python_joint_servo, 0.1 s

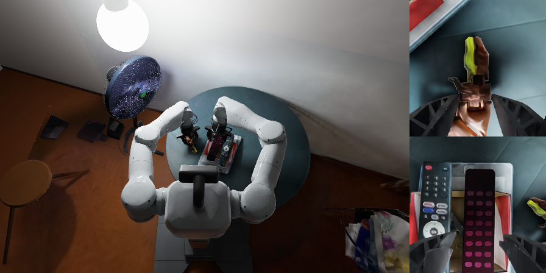R joints 1 -67 -23 -70 16 -33 74, 433 -84 112, -26 8 -96, 30 95 0, 54. L joints 13 -79 19 -42 -8 -33 -70, 469 70 20, -23 -12 -97, -47 88 0, 37. Camera -191 -12 1305, 48 0 -88, 3 -100 2
right.servo_j([0.012, -1.177, -0.395, -1.214, 0.283, -0.571, 1.284])
right.gripper.move(0.054)
left.servo_j([0.230, -1.374, 0.323, -0.737, -0.135, -0.580, -1.228])
left.gripper.move(0.037)

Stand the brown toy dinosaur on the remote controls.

left.servo_j([0.224, -1.369, 0.321, -0.747, -0.138, -0.576, -1.232])
left.gripper.move(0.000)
